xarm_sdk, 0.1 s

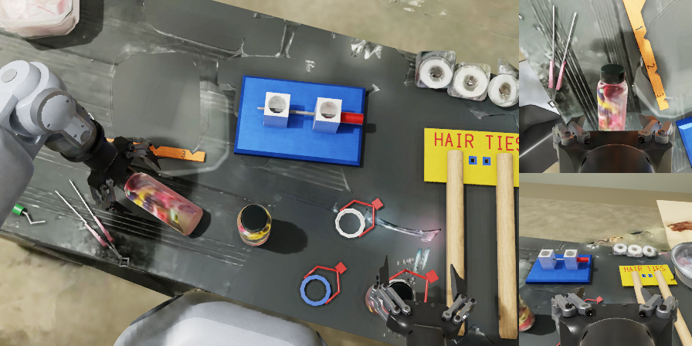R 294 -221 235, 80 8 -59, 12 -99 3, 90. L 318 220 77, -12 -41 -91, 96 -28 -1, 86. Camera 165 -23 1134, 21 6 -98, 26 -97 0
right.set_servo_cartesian([294.2, -221.3, 234.8, 177.1, -53.6, 9.3])
right.set_gripper_position(850)
left.set_servo_cartesian([318.5, 220.2, 76.9, -179.6, 25.1, 74.0])
left.set_gripper_position(819)

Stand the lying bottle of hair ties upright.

left.set_servo_cartesian([319.3, 221.8, 77.0, -179.6, 25.1, 74.0])
left.set_gripper_position(815)
